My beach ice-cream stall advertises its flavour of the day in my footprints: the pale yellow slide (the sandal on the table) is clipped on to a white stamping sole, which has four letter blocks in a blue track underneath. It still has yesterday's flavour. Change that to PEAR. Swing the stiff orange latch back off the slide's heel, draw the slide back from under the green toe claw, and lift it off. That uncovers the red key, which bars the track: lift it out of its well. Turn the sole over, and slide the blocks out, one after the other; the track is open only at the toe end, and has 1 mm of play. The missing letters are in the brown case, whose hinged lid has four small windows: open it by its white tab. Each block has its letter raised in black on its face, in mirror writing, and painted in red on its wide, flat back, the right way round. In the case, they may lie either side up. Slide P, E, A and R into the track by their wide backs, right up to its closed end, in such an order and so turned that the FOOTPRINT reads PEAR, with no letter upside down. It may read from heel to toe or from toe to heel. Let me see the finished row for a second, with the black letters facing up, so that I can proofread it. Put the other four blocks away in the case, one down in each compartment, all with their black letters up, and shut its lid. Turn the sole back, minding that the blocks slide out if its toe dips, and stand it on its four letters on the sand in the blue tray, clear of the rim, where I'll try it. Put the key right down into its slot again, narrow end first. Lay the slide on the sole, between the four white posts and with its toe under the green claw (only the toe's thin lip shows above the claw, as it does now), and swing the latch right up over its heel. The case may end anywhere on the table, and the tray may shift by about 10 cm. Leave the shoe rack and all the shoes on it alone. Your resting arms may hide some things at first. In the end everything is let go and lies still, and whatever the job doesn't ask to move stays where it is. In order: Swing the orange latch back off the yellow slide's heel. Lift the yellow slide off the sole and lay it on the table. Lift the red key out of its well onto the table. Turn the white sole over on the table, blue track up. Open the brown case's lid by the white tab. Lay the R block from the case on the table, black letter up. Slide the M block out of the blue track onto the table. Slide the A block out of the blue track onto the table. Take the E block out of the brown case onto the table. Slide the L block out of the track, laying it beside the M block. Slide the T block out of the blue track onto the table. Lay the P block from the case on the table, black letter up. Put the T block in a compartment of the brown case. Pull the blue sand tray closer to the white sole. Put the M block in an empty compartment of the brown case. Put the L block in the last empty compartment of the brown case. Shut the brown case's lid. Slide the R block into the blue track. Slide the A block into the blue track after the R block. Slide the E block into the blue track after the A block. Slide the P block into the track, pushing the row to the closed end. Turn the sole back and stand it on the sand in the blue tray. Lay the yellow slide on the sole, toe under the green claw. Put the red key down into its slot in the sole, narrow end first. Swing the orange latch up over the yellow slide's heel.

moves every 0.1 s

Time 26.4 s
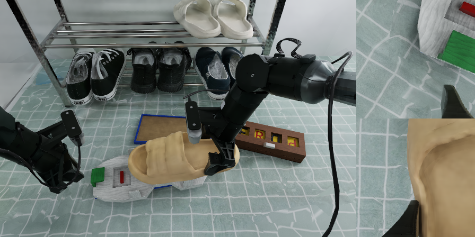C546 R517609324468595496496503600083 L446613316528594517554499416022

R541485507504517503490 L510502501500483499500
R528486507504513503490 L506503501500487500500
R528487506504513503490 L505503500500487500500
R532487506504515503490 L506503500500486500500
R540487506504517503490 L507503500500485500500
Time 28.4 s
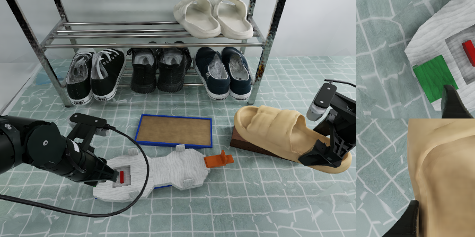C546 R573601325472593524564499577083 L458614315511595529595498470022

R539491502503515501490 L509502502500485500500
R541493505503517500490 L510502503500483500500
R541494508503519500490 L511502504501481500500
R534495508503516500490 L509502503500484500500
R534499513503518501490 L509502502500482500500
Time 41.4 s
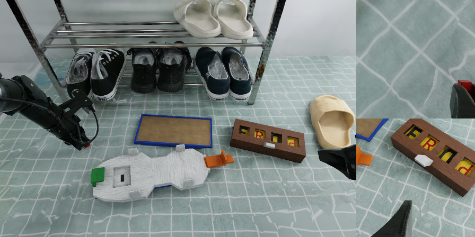C546 R579590317473571565593502537094 L436626348522595520567500426008

L502508502
L503509501
L503509501
L503508501
L504505501
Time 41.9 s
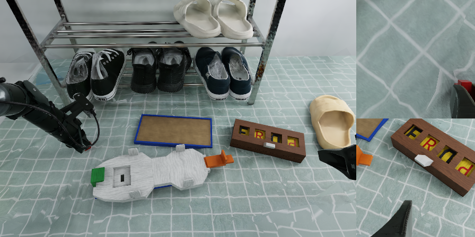C546 R579590317473571565593502537094 L436630348522595520567500426008

L504503501
L504501501
L504501500
L504501500
L504501500
L503500501
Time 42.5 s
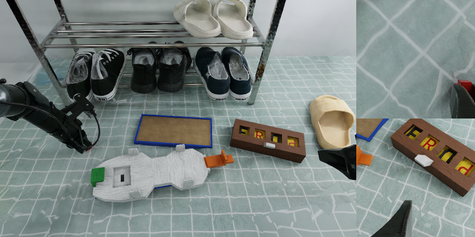C546 R579590317473571565593502537094 L436630348523595521567500426008

L503500500
hold
hold
hold
L500500500500501500540
L500500500500500500540
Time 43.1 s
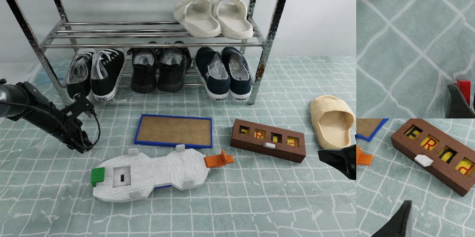C546 R579590317473571565593502537094 L436630348523595521567500426027

L500500500500500500540
L500500500500500500540
L500500500500500500540
L500500500500500500528
L500500500500500500511
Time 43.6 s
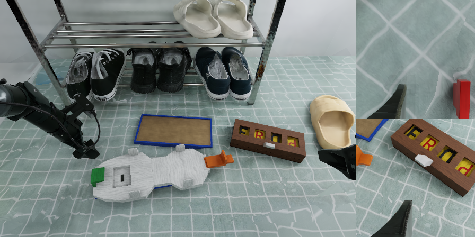C546 R579590317473571565593502537094 L436630348523595521567500426093

hold
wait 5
L501487499
L503475499500501500500
L512471497501504499500
L521471494502508498500
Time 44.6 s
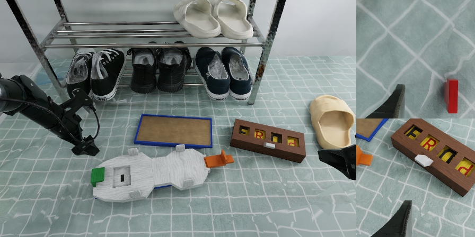C546 R579590317473571565593502537094 L439625348525595521566499425094

L531476490502512497500
L536479486502514497500
L540482483502515496500
L530487486501510497500
L530489485501511496500
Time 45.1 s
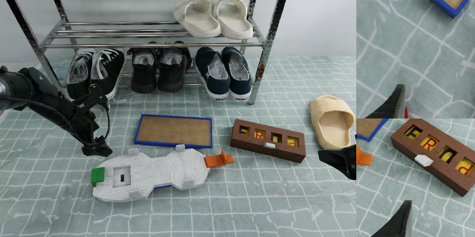C546 R579590317473571565593502537094 L452618343532593519553499415094

L532490482502512496500
L538489478502515495500
L529491483501511496500
L529493482502511496500
L530495479502512496500
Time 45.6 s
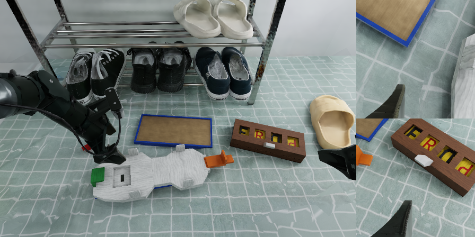C546 R579590317473571565593502537094 L463616337539591515541498409094

L532496478503514495500
L526496484503511496500
L521496486503509497500
L517496487503507497500
L515497488502506498500
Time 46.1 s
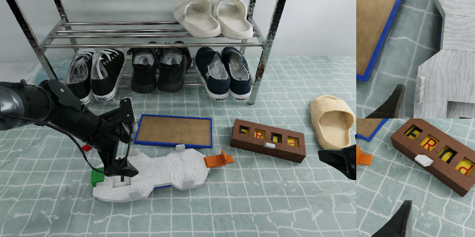C546 R579590317473571565593502537094 L474615328546588510525498403094

L512498491502505498500
L510498493502504498500
L508497494502504498500
L508497495502504499500
L508497495502504499500
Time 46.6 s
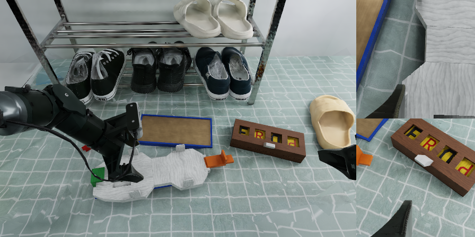C546 R579590317473571565593502537094 L477616325548587508520498402094

L508497494502503499500
L506497495502502499500
L503497498
L501497500
L501497500
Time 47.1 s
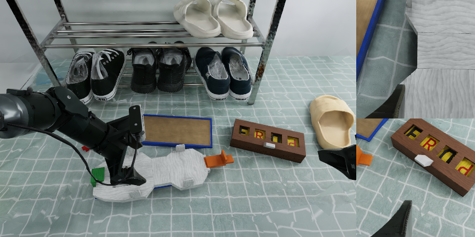C546 R579590317473571565593502537094 L479616324549587507517499401094

L501497500
L501497500
L500498501
hold
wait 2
L514506502
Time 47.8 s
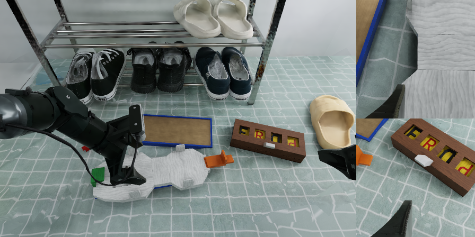C546 R579590317473571565593502537094 L480615324549587508516500401094

L525511504
L530513505
L525516507
L519515507
L514514506
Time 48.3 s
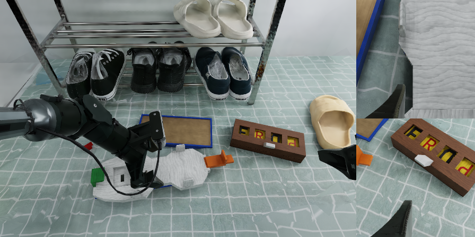C546 R579590317473571565593502537094 L489620324549587508516500401094

L508513505
L505512504
L502512503
L501512501
L500512499
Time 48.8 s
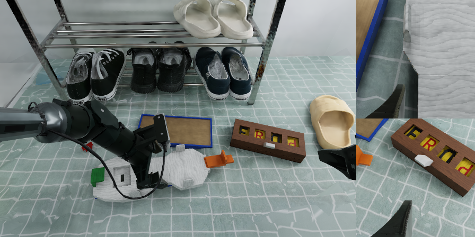C546 R579590317473571565593502537094 L491624326550586510517501402094

L500513499
L500513499
L500511499
L500508498
L500505498
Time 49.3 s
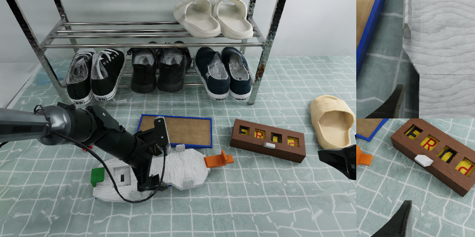C546 R579590317473571565593502537094 L491626326550586510517501402094

L500505498
L500505498
L500504498
L500503499
L500502499
hold
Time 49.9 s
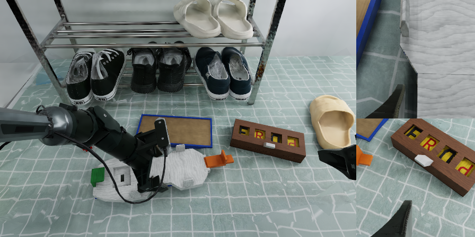C546 R579590317473571565593502537094 L491627325549587509517500401094

hold
hold
R492495501499503507500 L500500500500501500460
R484490502498506514500 L500500500500501500460
R478486503497508521500 L500500500500500500471
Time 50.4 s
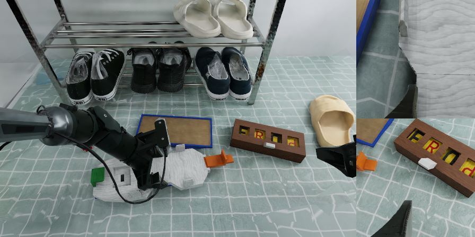C546 R578590317471570565594507535094 L491628325549587509517500401076

R476483504497509523500 L500500500500500500476
R476481504496508523500 L500500500500500500476
R476480503496508523500 L500500500500500500476
R476480502495508523500 L500489500
R476480502495507523500 L500479501
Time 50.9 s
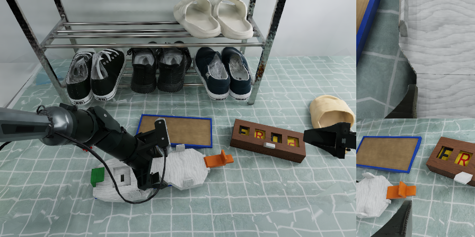C546 R569584319458563565590537521094 L491628325549587508517500401076

R478480501495506521500 L500465500499499504490
R480481501495505520500 L502453502500499506490
R483483500496504517500 L504449504501498505490
R482482500495504518500 L506450505496493501490
R480480499494504520500 L509452504490487497490
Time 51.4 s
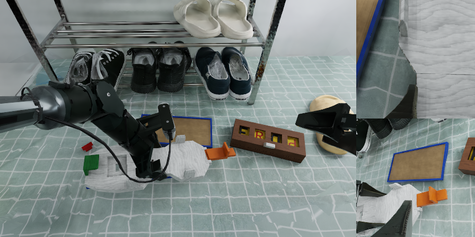C546 R561578319447555565576564509094 L491615325542591503520494402076

R478478499493504522500 L512457504487483492490
R478477498492504522500 L514462504487482490490
R478477497491504522500 L514466504487482489490
R479476496491503522500 L515467505486481488490
R479476495490503523500 L515468505486481487490
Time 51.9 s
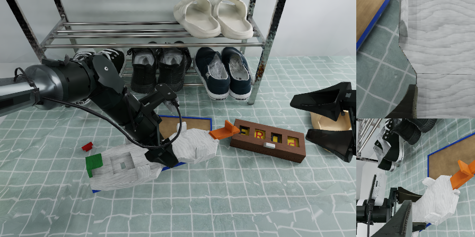C546 R553571318436544563554584495094 L496604324550586495540472413076

R479476495490502523500 L515468505486481487490
R480475494489501522500 L516467505486481487490
R480475494489501522500 L516466505486481487490
R481475493489500522500 L516465505486481487490
R481475492488500522500 L516465505486481487490
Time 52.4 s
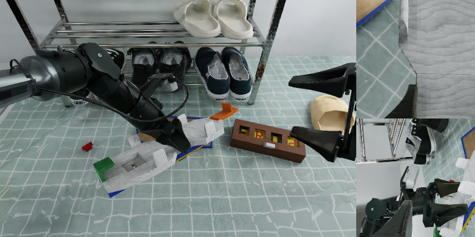C546 R546563317426533559525595479094 L501597325562578492555449434076

R482474491488499521500 L516465505486482486490
R482474491487499521500 L515464504486482486490
R483474490487498521500 L515464504486482486490
R483474490487497521500 L515463504487481486490
R487479491490497516500 L516461504488481485490
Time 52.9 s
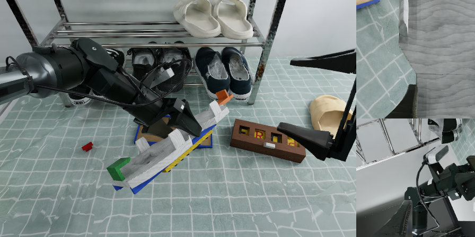C546 R540555314418521554498593462094 L506590326573568492560430461076

R490484493493498511500 L515459505488481484490
R494490495497498506500 L515460505489481484490
R496493497499499503500 L515460504489480484490
R498494498 L515460504490480484490
R498495498 L515459505490480483490
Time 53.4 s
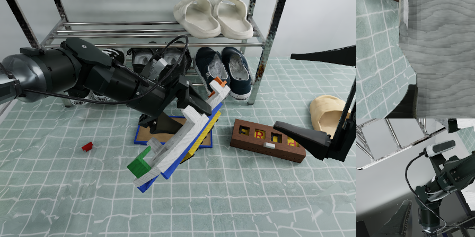C546 R538553313417518552492590458094 L511581327583555501555417491076

R498495498 L515458504490480482490
R498495498 L515458503490480482490
R499496499 L515457503491480482490
R499497500 L515457503491480482490
L514456503491480481490
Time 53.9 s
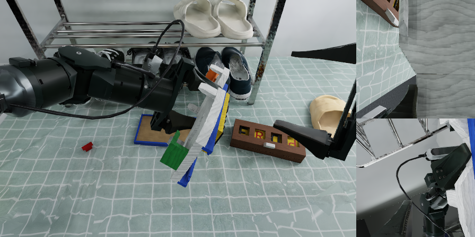C546 R538551313416517552492590458094 L516574328589543515541410515076

L512457503491481482490
L508463503494486486490
L506465502495488487490
L506466501496490488490
L506467500496490488490
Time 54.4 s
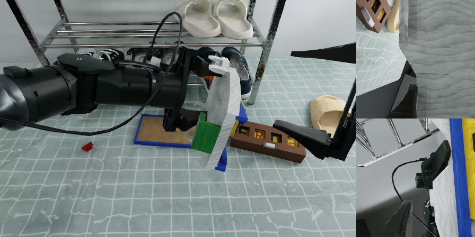C546 R537551312416517552492590458094 L520567329590533529523409533076

L505467500497491489490
L503469500499493490490
L502470500499493490490
L503470499499493490490
L503468499498492490490
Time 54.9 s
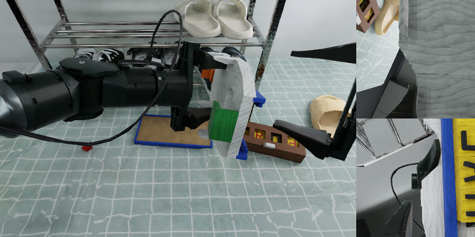C546 R537551312416517552492590458094 L522564330589530536514409540076

L502470499499494491490
L500472499501496492490
L499474498502498494490
L499475497502499494490
L499475497503500494490
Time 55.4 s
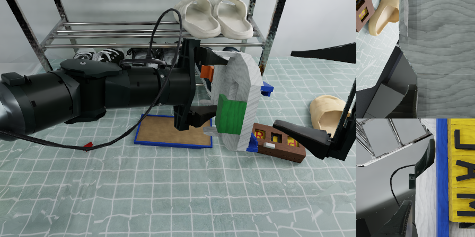C546 R537551312416517552492590458094 L522563330588528539510410542076

L499476497503500495490
L500479497503500496490
L500484498502500497490
L501490499
L501496500
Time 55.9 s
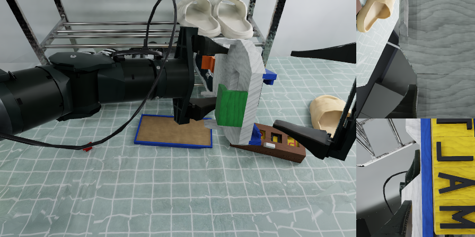C546 R537551312416517552492590458094 L522557330589524540506409540076

hold
hold
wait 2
R490501505
R482502510
R479503514500501501500
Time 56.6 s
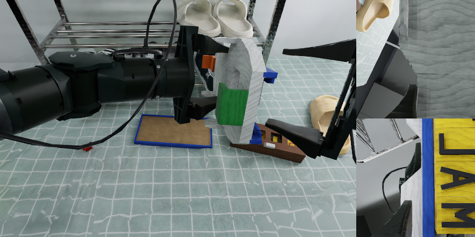C546 R534550312415516551492591459094 L522557330589523540506408540076

R483503513
R486505513
R488505511
R489505509
R492505507
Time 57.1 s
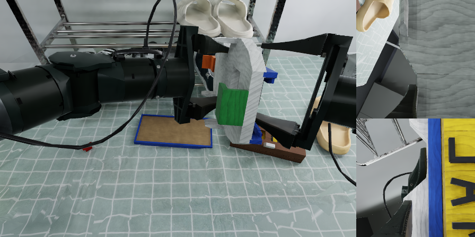C546 R528551316416514552490591459094 L522557330589523540506408540076

R493505507
R493506507
R492506507
R492505507
R494504506
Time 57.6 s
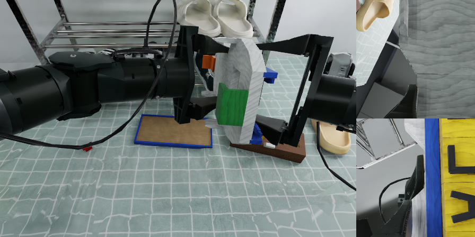C546 R525552319416515552490590458094 L522557329589523540506408540076

R497504504
R498504503
R499505502
R499504502
R499505502
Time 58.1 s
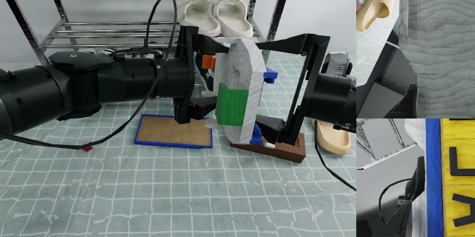C546 R525552319416515553491590458094 L522557329589523540506409540076

R499504502
R499503501
hold
hold
hold
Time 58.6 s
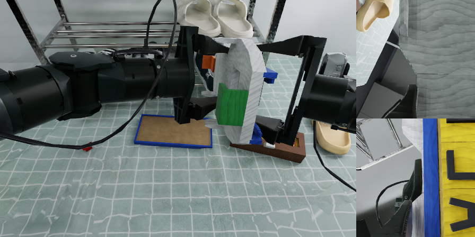C546 R525553320416516552492591458094 L522557330589523540506409540076

R500500500500500501460
R500500500500500500460
R500500500500500500470
R500501500500500500476
R500501500500500500476
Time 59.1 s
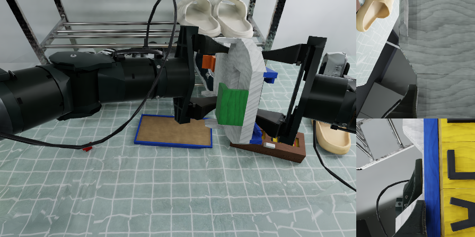C546 R525553320416516552491591459074 L522557330589523540506408540076

R500501500500500500476
hold
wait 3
L500500500500500500520
L500500500500500500520
L500500500500500500515
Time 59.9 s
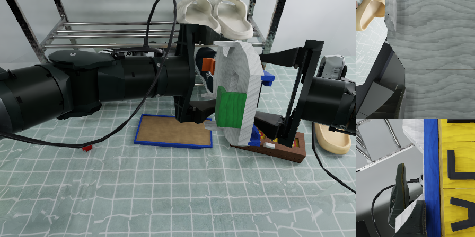C546 R525554320416517552492590458074 L522556330589522540505408540094

R500496499 L499503499
R500495499 L499503500
R500495499 L500503500
R501495499 L500503500
R500496499 L499503500
R500496499 L500503500
R501496499 L490501497
R500496499 L480500494501500502500
R500496499 L474505502507500507500
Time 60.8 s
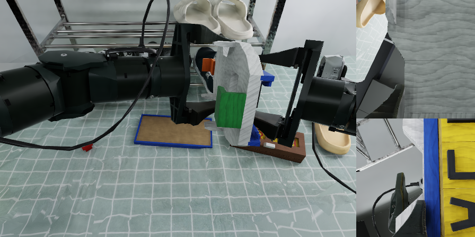C546 R525554320416517552492590458074 L519555328590522539505408539095

R500497499 L471512513513499513500
R501497500 L470518520517499517500
R500497499 L470523521518500520500
R500497499 L469525520517501520500
R500497499 L469526520516501521500
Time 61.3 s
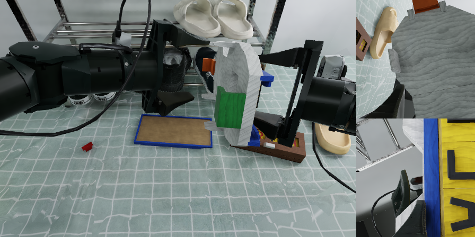C546 R525554320417517552492590458074 L509557334586527544520404519095

R510497493501499500490 L468527519515502521500
R519498486501497499490 L467528519515502521500
R511506487505491495490 L465529519514502522500
R498516490507485491490 L463530518514502523500
R489522493510481489490 L462531517513502523500
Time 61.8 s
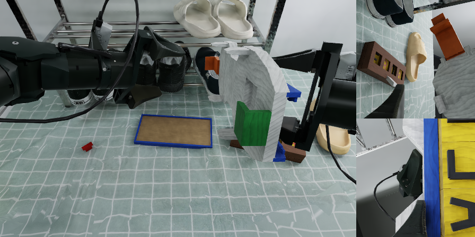C546 R528555316413518545501593464074 L496563341578538550546411495095

R486525497510481488490 L461531516512503523500
R487524499511481488490 L459531514510504523500
R487523499512481488490 L458532512509504523500
R487523499512481489490 L457531511509504524500
R487523499511481489490 L455530510509505524500
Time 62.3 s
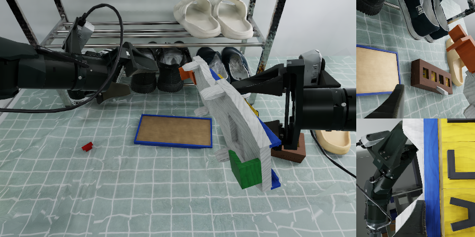C546 R523564316408529525525595482074 L481570346569549553568430477095

R486523498511480489490 L453530508508505524500
R486523497510480489490 L452530506507506524500
R490517496507486493490 L466524504504504517500
R490516496506486493490 L466524502503505517500
R489518497507485492490 L462525501503505518500
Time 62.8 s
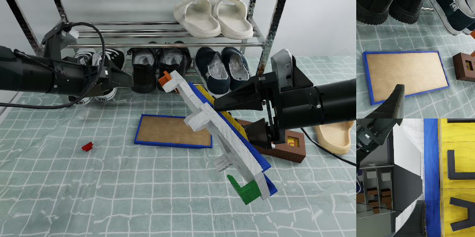C546 R518570316409540510540592501074 L466576347559559555580452465095

R490515497505487494490 L466522500502504516500
R490517497506486493490 L463523499501505517500
R489519497507485492490 L459524497501505518500
R491516497506487493490 L465522498501505516500
R491518496506487493490 L463521496501505516500
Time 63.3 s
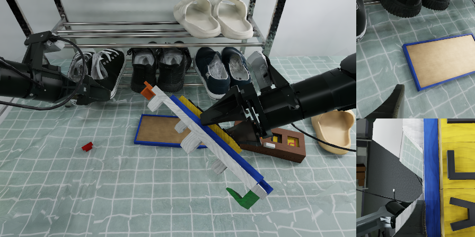C546 R515576315413549498548586518074 L453581346550567554585471457095

R491519496506486493490 L459522494500506517500
R491517497506487494490 L462521494499505516500
R491518497507487493490 L461522491498506516500
R490520497508486493490 L458522489498507517500
R492518497507488494490 L462520490498507515500
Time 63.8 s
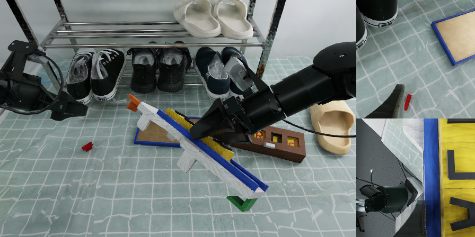C546 R511581315419558489551578537074 L440587343540576552585490449095

R491521498509486493490 L464519489498507514500
R490523498511484492490 L465518488497506514500
R488525498513482492490 L474514492497504510500
R488527499514482493490 L483512495497502506500
R488527500515483493490 L490509498498501503500
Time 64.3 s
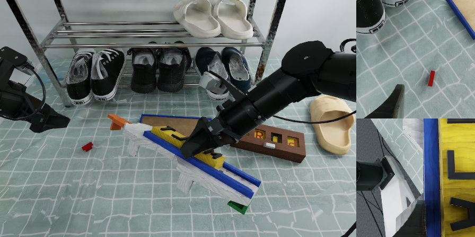C546 R507589313429569482547564560074 L431589340534580549582500443095

R488527501516483494490 L492509499
R488526501516483495490 L492509499
R489527502517483495490 L493509499497499501500
R489527502517483495490 L494507499
R489527502517483495490 L496504500
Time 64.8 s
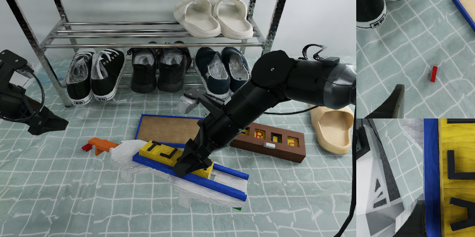C546 R503597312439577481534548581074 L430591340534581547582500442095

R488527502518483495490 L497502500
R488526502518483496490
R488526503518483496490
R489526503518483496490
R489526503518484495490
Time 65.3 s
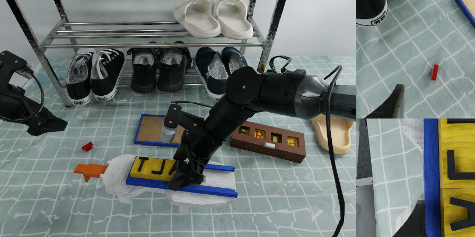C546 R498606312448584485513525596074 L429592340533582547582500442095

R489526503518484495490
R490528503516485496490
R492528504514487498490
R494527504512490499490
R497520503508495499490
